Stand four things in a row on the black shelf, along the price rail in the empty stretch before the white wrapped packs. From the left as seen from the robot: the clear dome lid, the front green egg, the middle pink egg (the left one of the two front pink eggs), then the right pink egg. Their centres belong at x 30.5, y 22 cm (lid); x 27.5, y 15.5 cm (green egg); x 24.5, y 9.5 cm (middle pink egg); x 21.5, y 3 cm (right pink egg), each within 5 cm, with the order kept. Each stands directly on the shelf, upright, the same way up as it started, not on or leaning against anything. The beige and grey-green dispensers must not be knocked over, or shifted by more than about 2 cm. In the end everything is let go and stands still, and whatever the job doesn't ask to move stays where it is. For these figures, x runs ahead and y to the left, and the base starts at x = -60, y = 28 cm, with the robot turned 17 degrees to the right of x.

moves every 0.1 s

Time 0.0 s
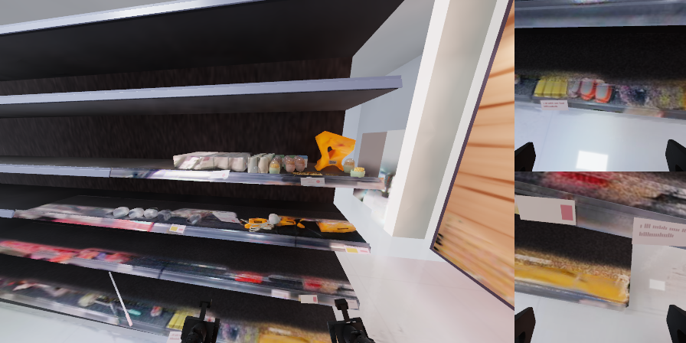C513 R589694367510564576599485500090e578660217 L442693369491563577599516499090e451660218 E500513

R500493500e500493500 L500493500e500493500 B500500501
R498486499e499486499 L504489498e501486499
R498480499e499480499 L504484498e501480499
R499478500e499478500 L503481499e501478499
R499477500e499477500 L502480499e501477499
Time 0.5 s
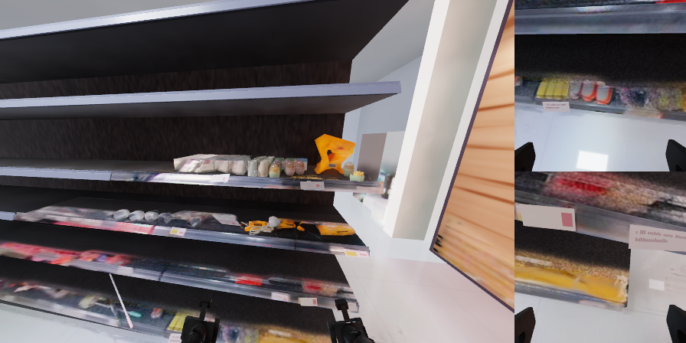C513 R590696367509564576599485501090e581661217 L443694367490563577599516501090e453661216 E500513

R499477500e499477500 L502480498e501477499
R499477500e500477499 L503480498e500477499
R499478500e500478499 L503481499e500478499
R499478499e499478499 L503480499e501478499
R499478499e499478499 L503480499e501478499
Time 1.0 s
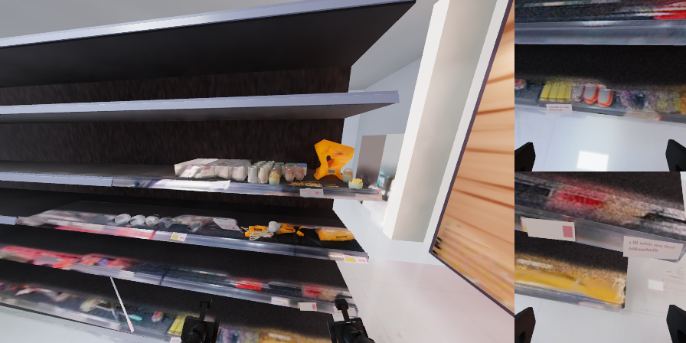C513 R595693365510564576599485499090e584659215 L448692368491563577599516499090e456659217 E500513

R498478499e499477499 L503480499e501477499
R499477500e500477500 L503480498e500477499
R499477500e500477500 L503480498e500477499
R499477500e499478500 L502480499e501478499
R499478500e499478499 L502480499e501478499
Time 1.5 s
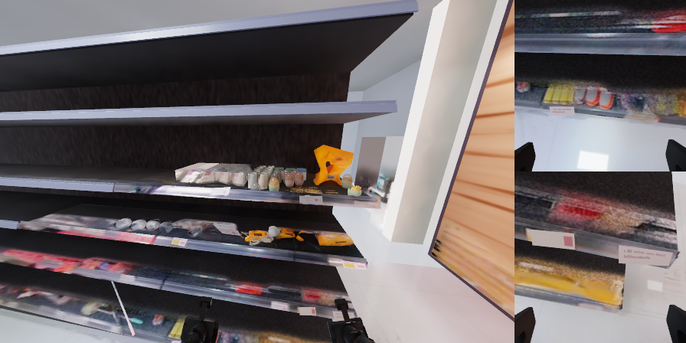C513 R590697365509564576599485501090e580662215 L443695365490563577599516500090e452662215 E500513

R498478500e499477499 L503480499e501477499
R499477499e499477499 L503480499e500477499
R499477499e499477499 L503480499e500477499
R499478500e500478499 L503481498e501478499
R499477500e500478500 L503481498e501478499
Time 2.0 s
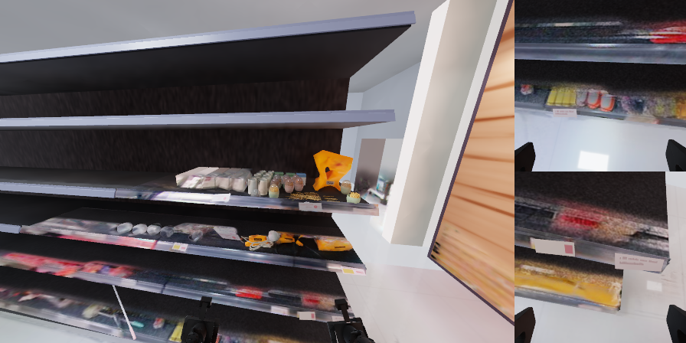C513 R589694366509564576599485500090e579659215 L442692367490563577599516500090e451659216 E500513

R499477500e499477499 L503481498e501477499
R499477499e499477499 L503480499e500477499
R498477500e499477499 L503480499e501477499
R499478500e500478500 L502480499e501478499
R499478500e500478499 L502480498e501478499
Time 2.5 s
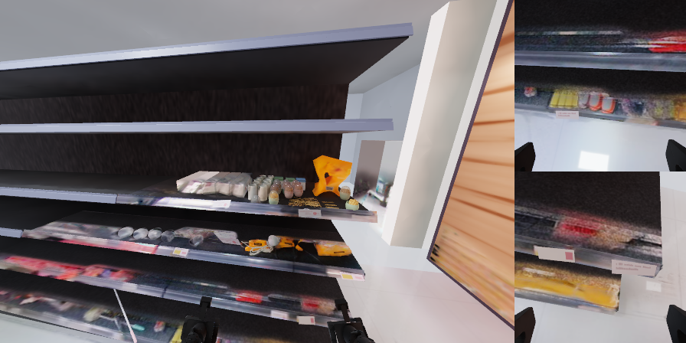C513 R590693366510564576599485499090e578659216 L443692369491563577599516499090e450659218 E500513

R499478499e499477499 L503481498e500477499
R499477499e499477499 L503480499e500477499
R498477499e499477499 L503480499e501477499
R498478500e499478500 L503480499e501478499
R499477500e500478500 L503480498e501478499
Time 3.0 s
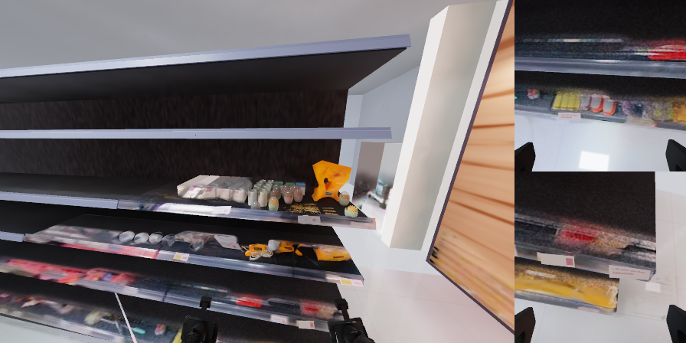C513 R591694366509564576599485501090e581659216 L444693367490563577599516500090e453660216 E500513

R499477500e500477500 L502481498e500477499
R499477500e499477500 L503480499e500477499
R499477500e499477500 L503480499e501477499
R498478499e499478499 L502480498e501478499
R499478499e500478499 L503481498e501478499
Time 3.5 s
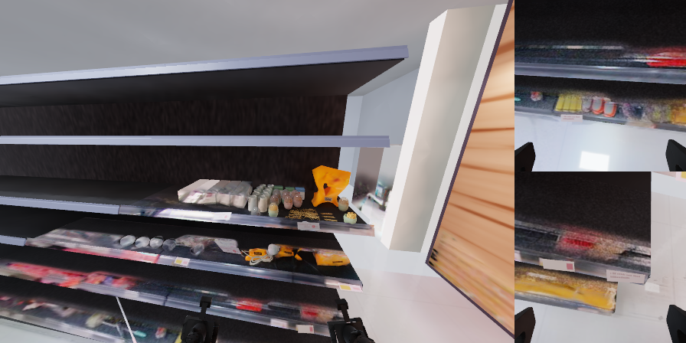C513 R592693369509564576599485501090e582658219 L445691370490563577599516500090e454658219 E500513

R499478500e500477499 L503480499e500477499
R499477500e499477500 L503479499e500477499
R499477500e499477499 L502480499e501477499
R498477500e499478499 L502481499e501478499
R499478499e499478499 L503481498e501478499
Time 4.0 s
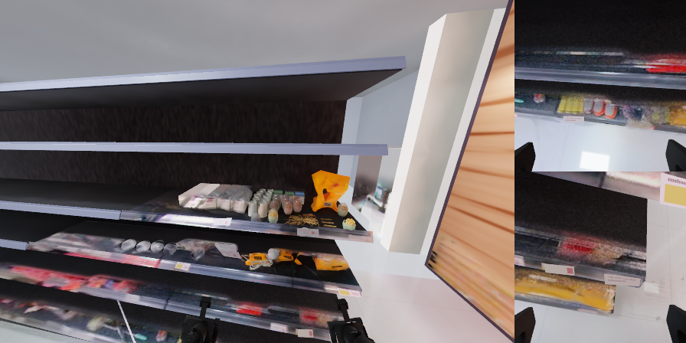C513 R589694365509564576599485500090e579660215 L443693366490563577599516500090e452660215 E500513

R499478499e499477499 L503480498e500477499
R499478499e500477499 L503480498e500477499
R499477500e500477500 L503480499e501477499
R499477500e499477500 L503480499e501478499
R499477500e499478500 L502480499e501478499
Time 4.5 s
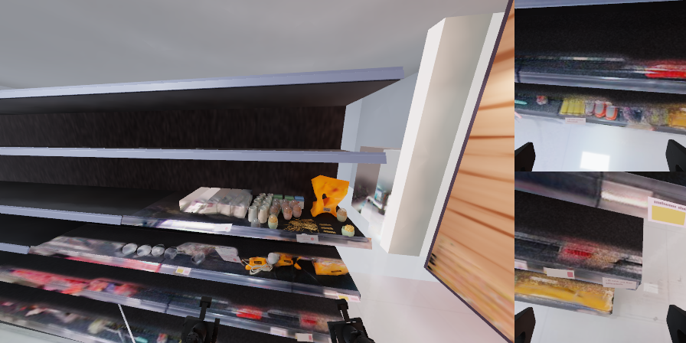C513 R592698367509564576599485501090e583663217 L445696367490563577599516501090e455663217 E500513

R498478500e499478499 L502481498e500477499
R499478499e500477499 L503480499e500477499
R499477499e500477499 L503480499e501477499
R499480500e499480499 L503483499e501480499
R499488500e499488500 L503491498e501488499
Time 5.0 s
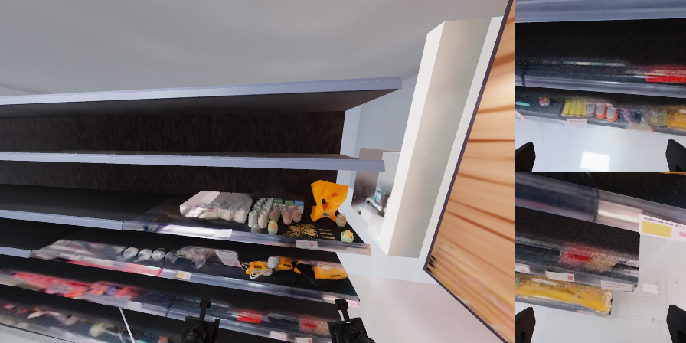C513 R591699368509564576599485501090e581665218 L444698369490563577599516500090e453665218 E500513

R498494500e499494500 L502497498e500494499
R499498499e500498499 L502501498e500498499
R499498500e500499499 L502501499e501499499
R499498500e499499499 L503501499e501499499
L504501499
L502501499
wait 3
B502505500
B503509500
B505514500
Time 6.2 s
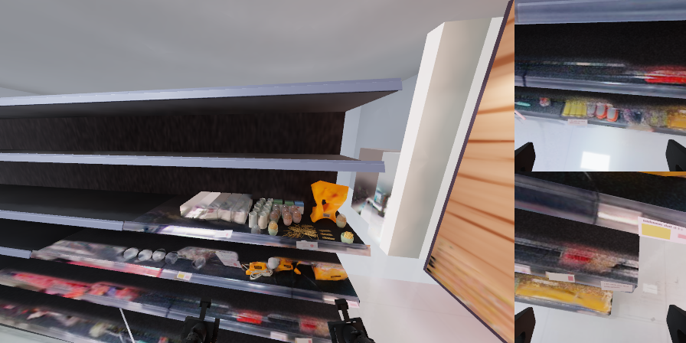C513 R591699368509564576599485500090e581665218 L444698369490563577599516500090e453665218 E500513

B506517501
B507519500
L500498500 B507519500
L500498500 B507519500
L500498500 B507519500
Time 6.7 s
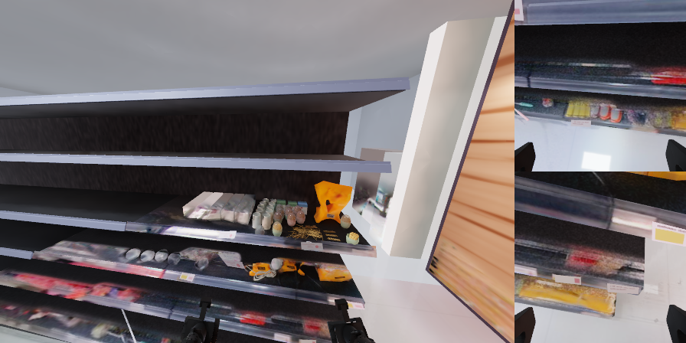C513 R589690364510564576599485500090e578656214 L442689366491563577599516499090e450656216 E500513

B507519500
L500498500 B507519500
L500498500 B507519500
L500498500 B507519500
L500498500 B507519500
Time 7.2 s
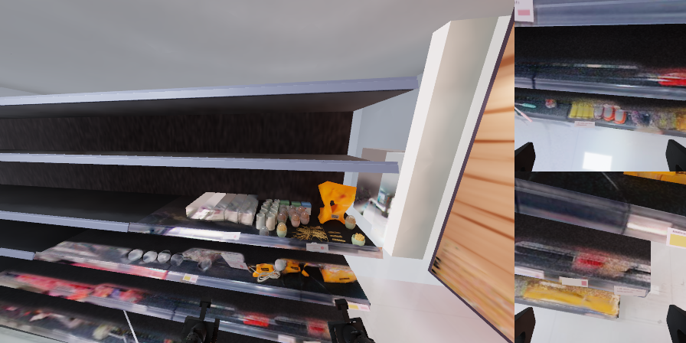C513 R588696371509564576599485500090e578662221 L441695372490563577599516500090e450662222 E500513

B507519500
B506519500
B506519500
B506519500
B507519500
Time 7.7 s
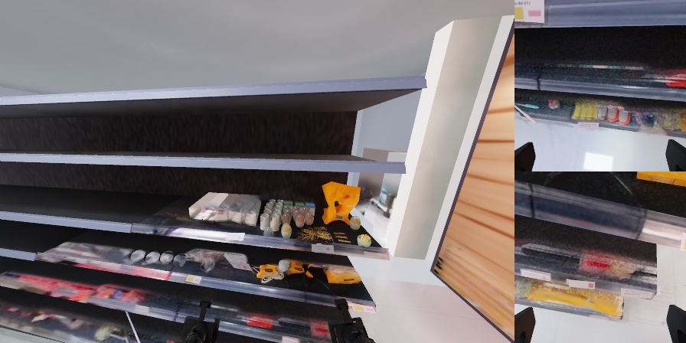C513 R590696366510564576599485500090e580662215 L444695367490563577599516500090e452662216 E500513

B507519500
B507519500
B507519500
B507519500
B507519500
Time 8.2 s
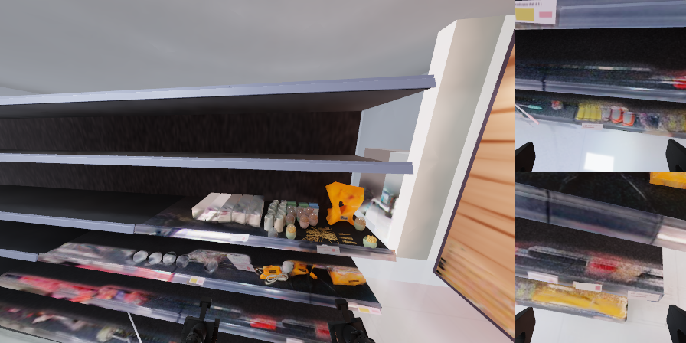C513 R590698368508564577599485502090e583663217 L444696366489563576599516502090e456663215 E500513

B507519500
B507519500
B507519500
B507519500
B507519500
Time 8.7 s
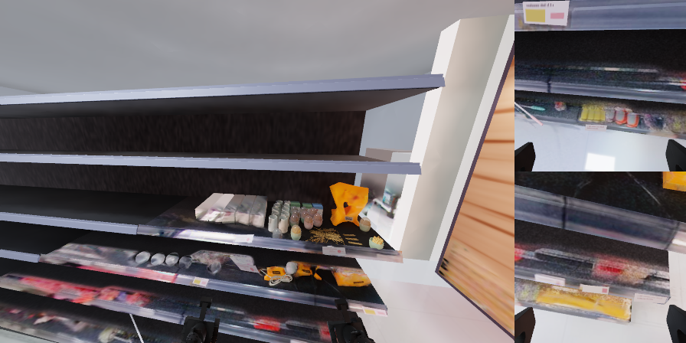C513 R585695365510564576599485499090e574660215 L438694367491563577599516499090e446660217 E500513

B507519500
B507519500
B507519500
B506519500
B506519500
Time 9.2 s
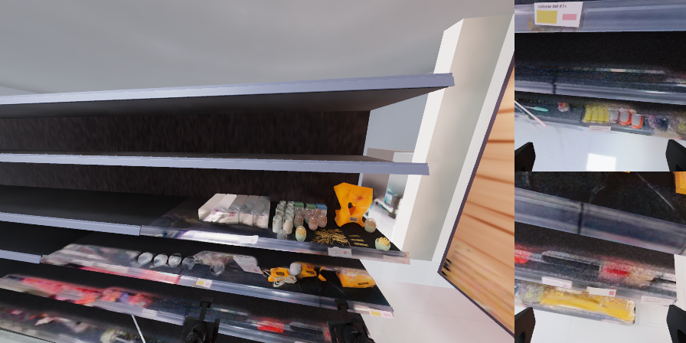C513 R590694365510564576599485500090e580659215 L444692366491563577599516499090e452659216 E500513

B506519500
B507519500
B507519500
B507519500
B507519500
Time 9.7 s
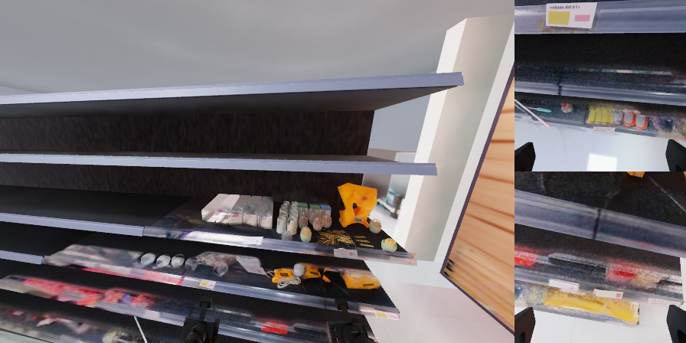C513 R589697367510564576599485500090e578663216 L442696368491563577599516499090e450663218 E500513

B507519501
B507519500
B507519500
B507519500
B507519500
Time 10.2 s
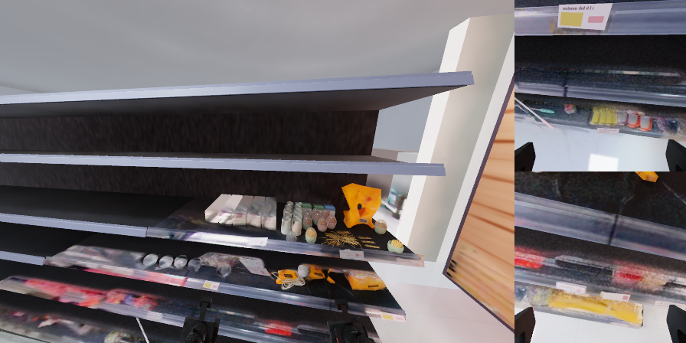C513 R591698363509564576599485501090e581664213 L444697363490563577599516500090e454664213 E500513

B507519500
B507519500
B507519500
B507519500
B506519500
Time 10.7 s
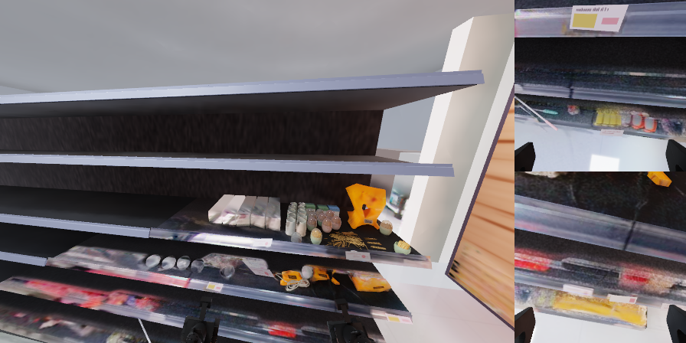C513 R589697367509564576599485500090e579662217 L442696368490563577599516500090e451662218 E500513

B506519500
B506519500
B507519500
B507519500
B507519500
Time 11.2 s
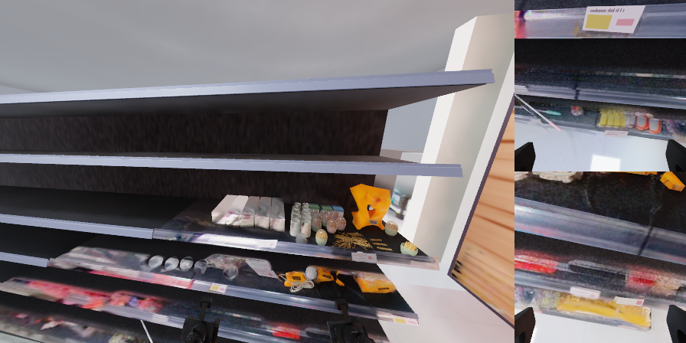C513 R592699366510564576599485500090e581665216 L445698368491563577599516499090e454665218 E500513

B505514500
B504509500
B502505500
hold
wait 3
R496489501500499501500
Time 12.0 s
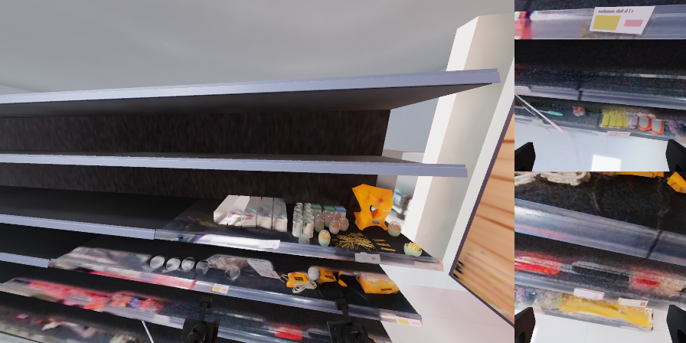C513 R591696365509564576599485501090e581661215 L444695366490563577599516500090e453662216 E500513

R493479502
R490464504502497502500
R487454507503496503500
R486446508503496503500
R485442509502496502500
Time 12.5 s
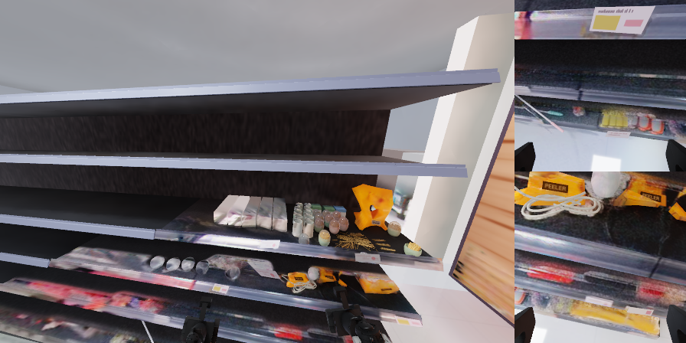C513 R585678367503563578599490505090e583661217 L444695366490563577599516500090e453662216 E500513

R482440510502495503500
R483440510503495503500
R484440509503496503500
R486441508502496502500e612464533
R487436508500495502500e622452544
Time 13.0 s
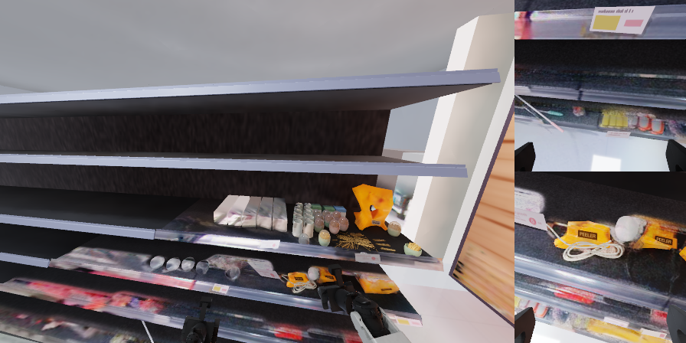C513 R577656371493558581599496511090e595658226 L444695366490563577599516500090e453662216 E500513

R484424510500494502500e617444555
R480411517501492503500e607439566
R478404523501491503500e596434575
R480403531496494501494e586424592
R482403538492498499494e576412605
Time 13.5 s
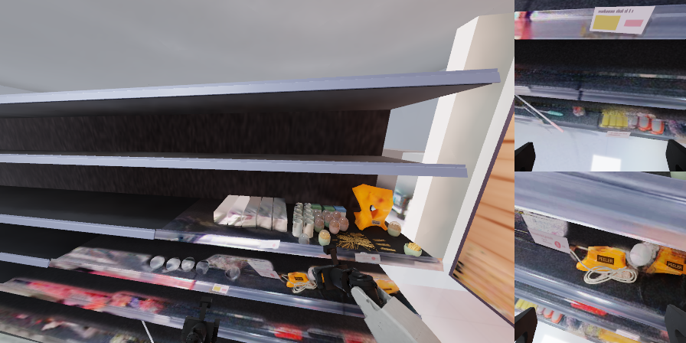C513 R570636377485557581598500518085e618647241 L444695366490563577599516500090e453662216 E500513

R485411542489500498493e562407608
R487415546487502497500e552401610
R491425545486503496500e548399603
R495430544486504495500e540403596
R501439538488504495500e535413581
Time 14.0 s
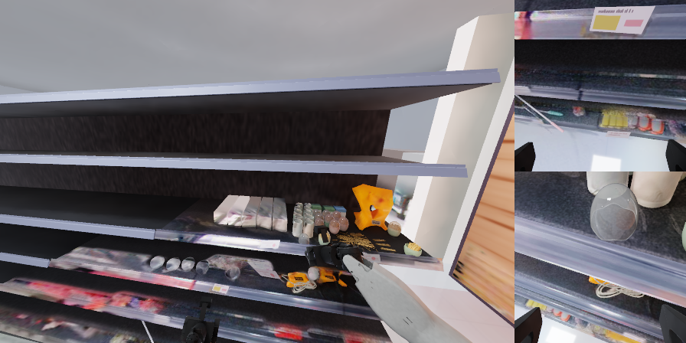C513 R563622385483561577598502520080e627633261 L444695366490563577599516500090e453662216 E500513

R505447532490504495500e529424566
R508455525492504496500e524436553
R510462520494504496500e519448540
R510470515496503497500e514461528
R509478510498502498500e509474517
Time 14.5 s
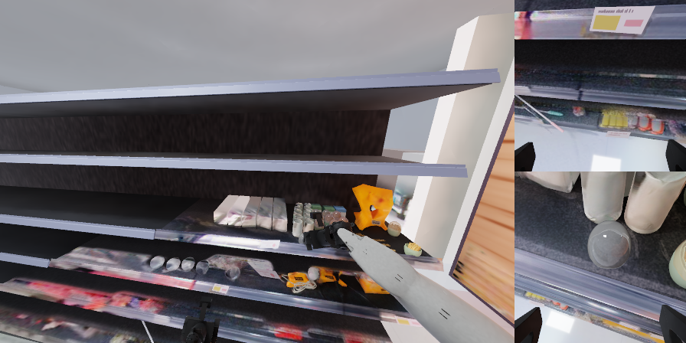C513 R563612391487568572598501517080e633618274 L444695366490563577599516500090e453662216 E500513

R507486506
R503499501
R500503499
hold
hold
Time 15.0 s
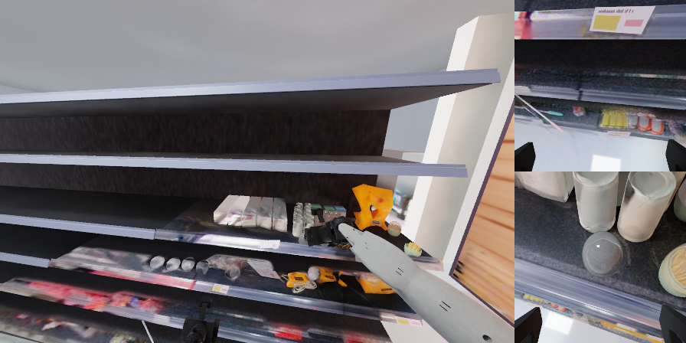C513 R564610392488568572599500517080e634616276 L444695366490563577599516500090e453662216 E500513

R501498501
R500498501
R500498500
hold
hold
R499498500
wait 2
R498503507500503500500
R496509514500506500500
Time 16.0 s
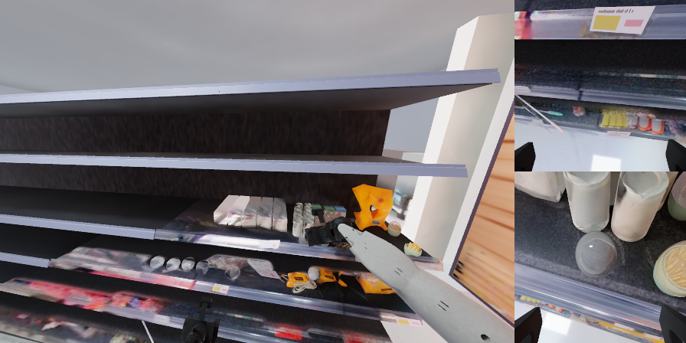C513 R566612394491568573599499513080e633615277 L444695366490563577599516500090e453661216 E500513

R493515523500509500500e493488517
R487518526500510501500e508459527
R494514530501508501500
R505509537503508500500e500470524 L500498500
R506514533501505499500e500475521
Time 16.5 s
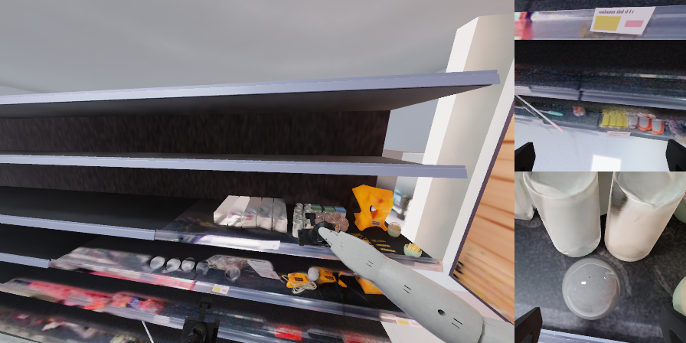C513 R562623407500568573600499501080e629609286 L443694367490563577599516500090e453660217 E500513

R496516524e499480517
R504501520
R504501513
R499507510
R496506506500500501495e500495506
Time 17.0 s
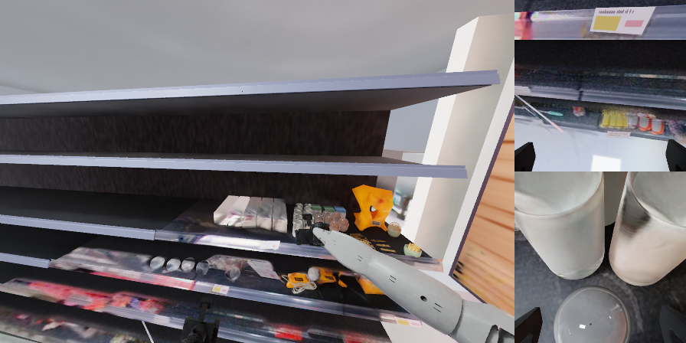C513 R562628414500568573600499500079e628605290 L443694367490563577599516500090e453660217 E500513

R497501503500500501495e502494504
R499494502501500500490
R500496501500499500490
R500497500500499500490
R500498500500500500490
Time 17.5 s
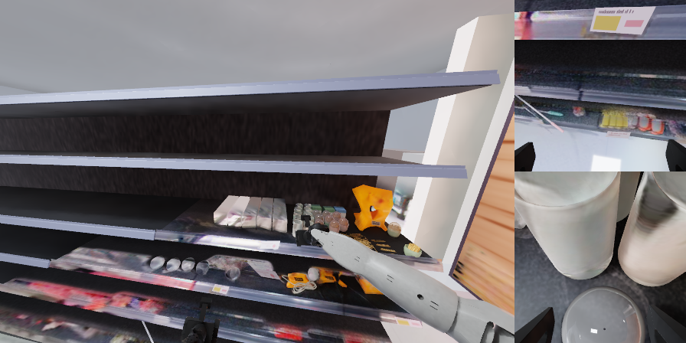C513 R561629415499568573600500501061e628604291 L443694367490563577599516500090e453660217 E500513

R500498500500500500490
R500498500500500500490
R500498500500500500490
R500499500500500500490
R500498500500500500495
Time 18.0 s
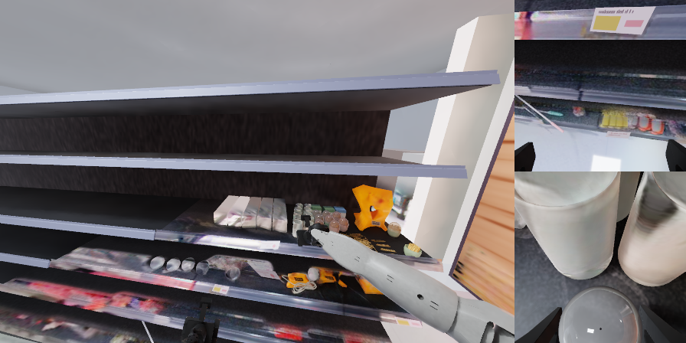C513 R561629415499568573600500501051e628604291 L444694367490563577599516500090e453660217 E500513

R500498500500500500495
R500498500500500500495
R500498500500500500505
R500490500
R500482500
R500478500
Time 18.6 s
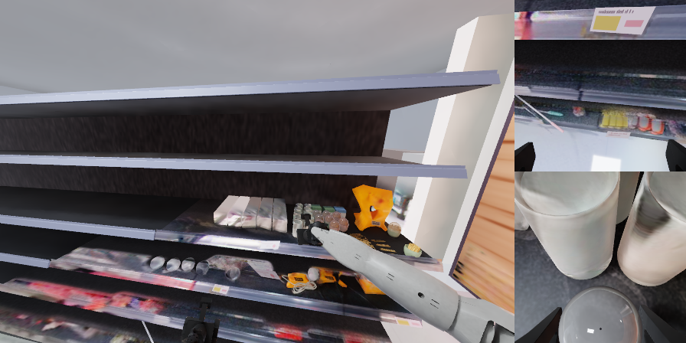C513 R560626414499569573600500501051e628603291 L444694367490563577599516500090e453660217 E500513

R500478501e507483506
R501488501e507486505
R503491502
R502496501
hold
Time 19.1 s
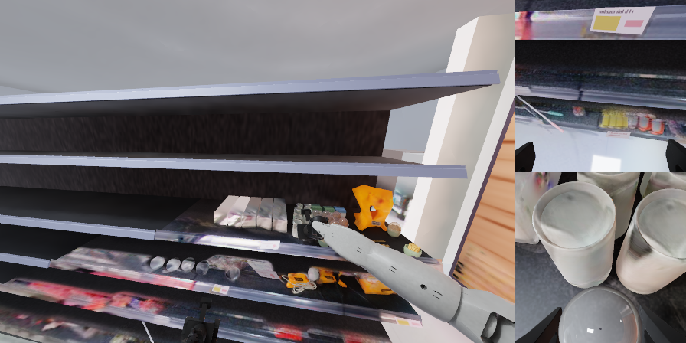C513 R561621415499568573600500501051e629599293 L444694367490563577599516500090e453660217 E500513

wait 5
L500498500
hold
hold
hold
R491499501500499500500
R482499502500497500500
R469499504500495500500
R457499505500494500500
R448496507500492501500e476491521
